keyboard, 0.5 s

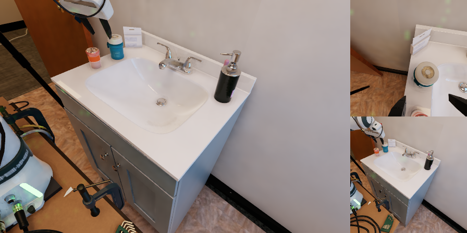R -266 310 740, 18 93 30, 90 -3 -43, 80. Camera 432, 5 71 70, 100 -7 0

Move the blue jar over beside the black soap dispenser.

> d26 r5 w32 k6 e9 j3
